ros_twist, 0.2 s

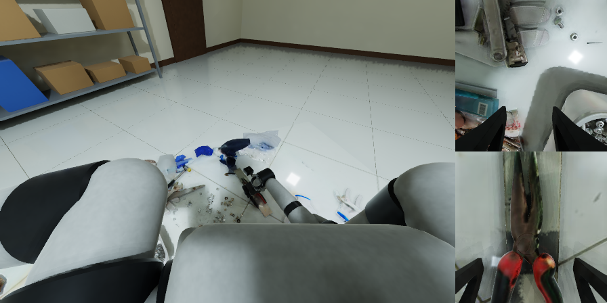R 480 -75 25, 28 14 -95, 47 -88 1, 82. L 327 417 131, 2 -4 -100, -60 -80 2, 41. Base. Camera 64 60 759, 70 0 -71, 1 -100 0

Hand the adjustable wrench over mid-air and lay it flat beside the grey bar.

right_twist: {linear: {x: -0.004, y: -0.006, z: -0.006}, angular: {x: 0.00, y: 0.00, z: 0.00}}
right_gripper: {position: 0.083}
left_twist: {linear: {x: 0.130, y: -0.018, z: 0.002}, angular: {x: 0.01, y: -0.05, z: 0.06}}
left_gripper: {position: 0.042}
cmd_vel: {linear: {x: 0.000, y: 0.000}, angular: {z: 0.00}}
